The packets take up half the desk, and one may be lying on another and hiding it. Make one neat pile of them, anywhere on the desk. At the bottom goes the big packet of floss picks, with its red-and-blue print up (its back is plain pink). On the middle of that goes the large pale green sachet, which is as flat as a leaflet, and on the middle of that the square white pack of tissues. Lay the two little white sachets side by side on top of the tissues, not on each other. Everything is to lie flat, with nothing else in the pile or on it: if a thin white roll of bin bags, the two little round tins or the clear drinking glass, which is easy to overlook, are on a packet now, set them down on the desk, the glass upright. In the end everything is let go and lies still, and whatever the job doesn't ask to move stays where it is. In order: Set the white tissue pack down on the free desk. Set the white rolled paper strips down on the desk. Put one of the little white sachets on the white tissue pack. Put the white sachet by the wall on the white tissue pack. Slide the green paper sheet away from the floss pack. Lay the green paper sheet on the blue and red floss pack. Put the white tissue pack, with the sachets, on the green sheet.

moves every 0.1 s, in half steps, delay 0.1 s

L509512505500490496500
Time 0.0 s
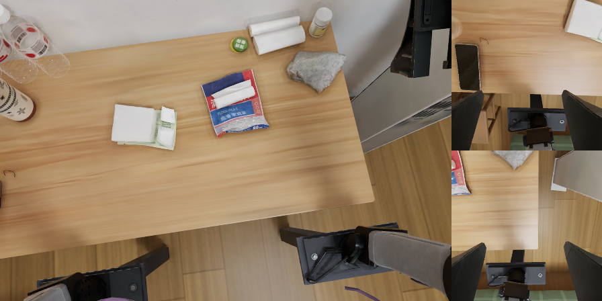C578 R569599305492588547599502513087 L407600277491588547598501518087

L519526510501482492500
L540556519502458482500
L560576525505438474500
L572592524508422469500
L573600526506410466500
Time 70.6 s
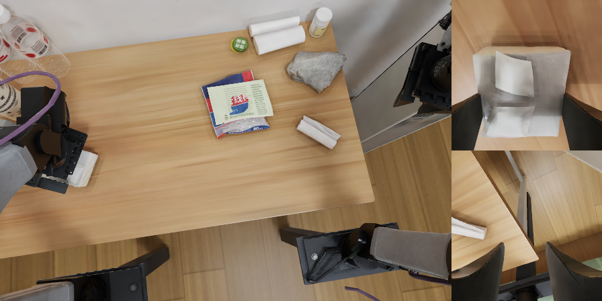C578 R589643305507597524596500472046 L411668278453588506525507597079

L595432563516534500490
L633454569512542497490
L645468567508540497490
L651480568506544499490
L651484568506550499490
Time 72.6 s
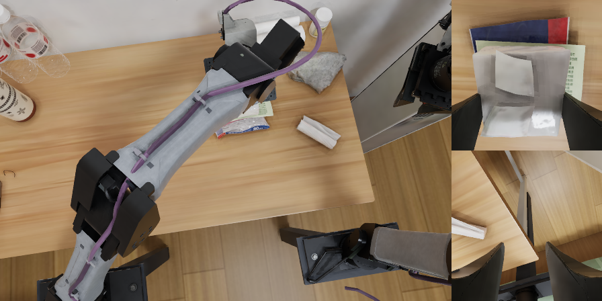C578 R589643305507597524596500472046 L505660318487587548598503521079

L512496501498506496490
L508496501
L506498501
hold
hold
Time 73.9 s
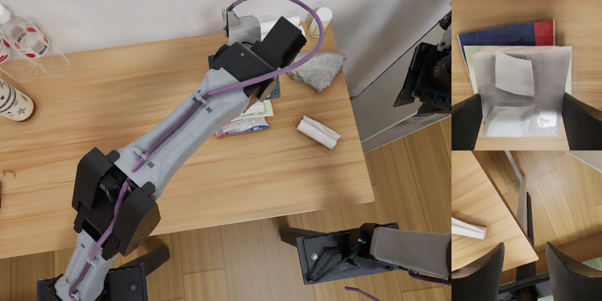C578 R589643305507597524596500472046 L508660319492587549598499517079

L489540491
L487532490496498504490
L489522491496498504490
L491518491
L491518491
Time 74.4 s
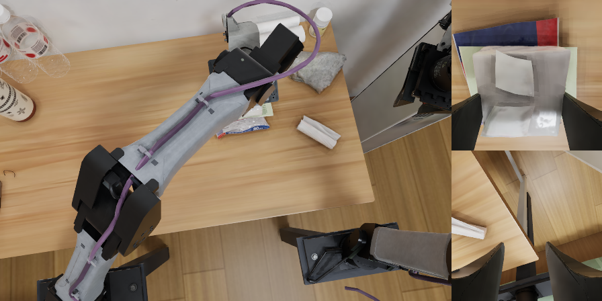C578 R589643305507597524596500472046 L507664319492587549598499517079

L491518491
L491518491
L493512493
L496506498
L496504498
L498502498
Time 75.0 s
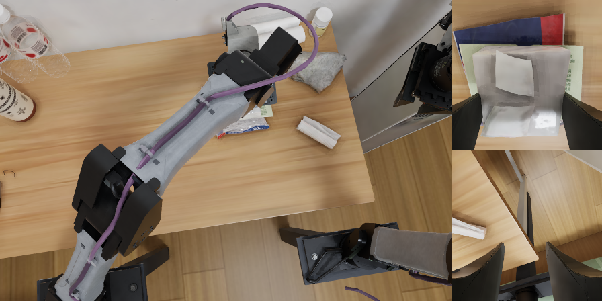C578 R589643305507597524596500472046 L507665318491587548598501517079

hold
hold
hold
L498498500500500500514
L498500500500500500509
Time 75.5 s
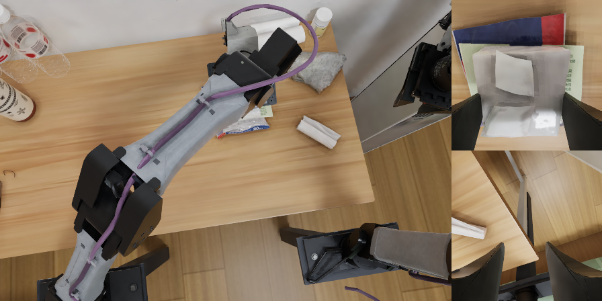C578 R589643305507597524596500472046 L507666318491588547598501518079

L498500500500500502508
L500496500
L502496500
L500496502
L501488506
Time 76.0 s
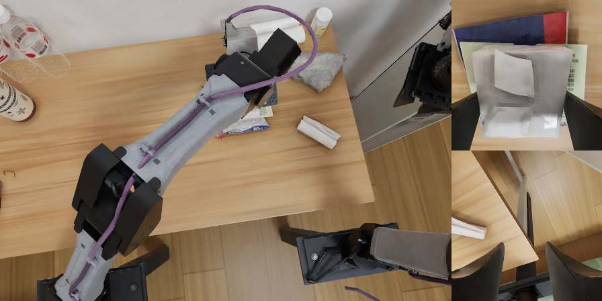C578 R589643305507597524596500472046 L506666317490588547598501518086

L503482506
L507474511
L512470515
L512470517
L512474517
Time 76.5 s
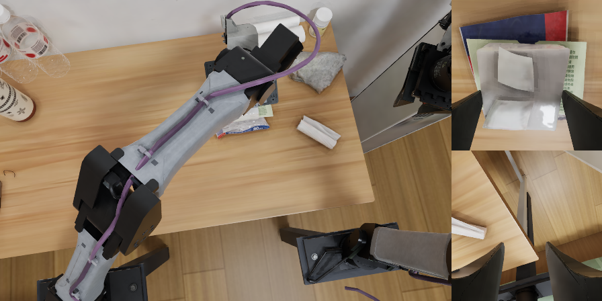C578 R589643305507597524596500472046 L506662317489588546598502518086

L509486513
L507494511
L505478509
L505458509
L486436496
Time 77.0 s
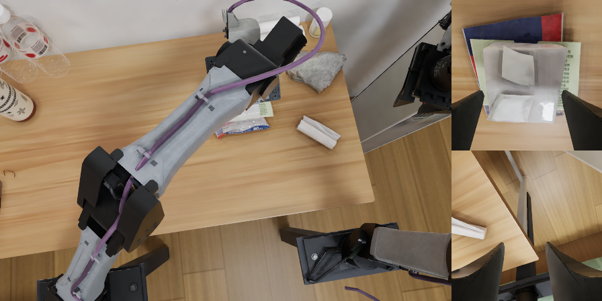C578 R589643305507597524596500472046 L506659317489589545598504518086

L465426486507500495500
L415428450504500496500
L377416432509500493500
L356424421509502493500
L354444417507504495500
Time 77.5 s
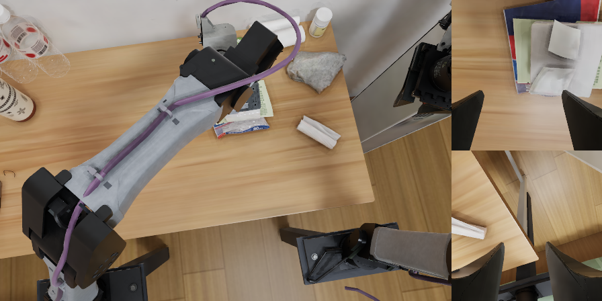C578 R589643305507597524596500472046 L489650307488588546598502520086

L391472433502506498500
L423492449500508498500
L466496476502508498500
L486494484500508498500
L498488496502506496500
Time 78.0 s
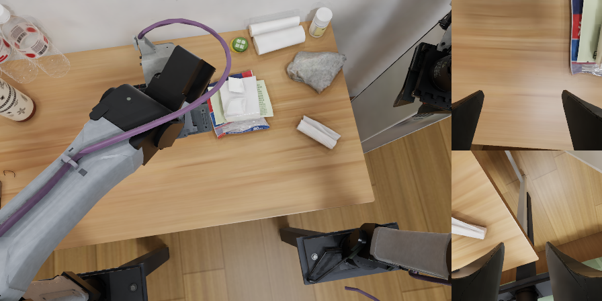C578 R589643305507597524596500472046 L473648297488588546598503520086

L500486498502506496500
L500484500504504496500
L500484500504504496500
L500486500504504496500
L498492500
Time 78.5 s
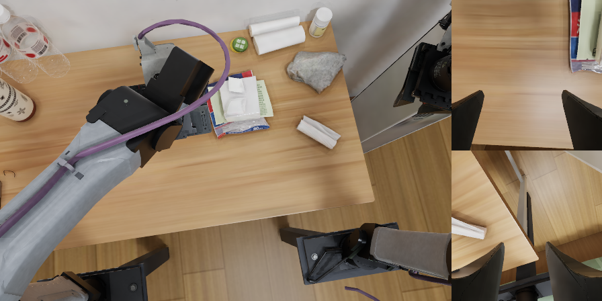C578 R589643305507597524596500472046 L473647297490587548598501518086

hold
hold
hold
hold
hold
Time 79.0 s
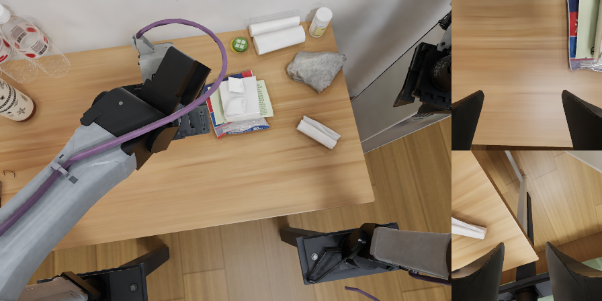C578 R589643305507597524596500472046 L473646297491587548599501517086

hold
hold
hold
hold
hold
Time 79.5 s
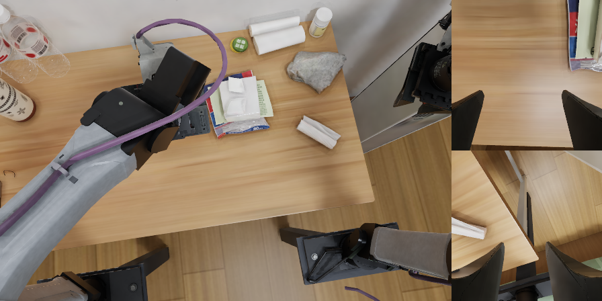C578 R589643305507597524596500472046 L473646297491587548599501517086

hold
hold
hold
hold
hold
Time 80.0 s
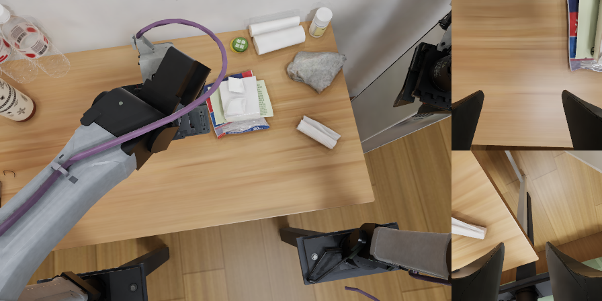C578 R589643305507597524596500472046 L473646297491587548599501517086

done
